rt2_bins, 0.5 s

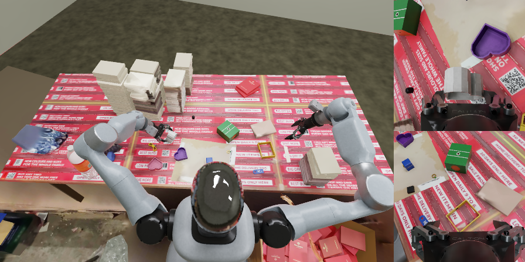R 500 -412 228, 19 41 -89, 85 -53 -6, 101. L 564 243 79, 25 -47 -85, -71 51 -49, 70. Camera -154 36 1192, 56 3 -83, 3 -100 -2

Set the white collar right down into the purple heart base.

0 128 128 128 128 128 128 0 117 119 132 147 83 73 182
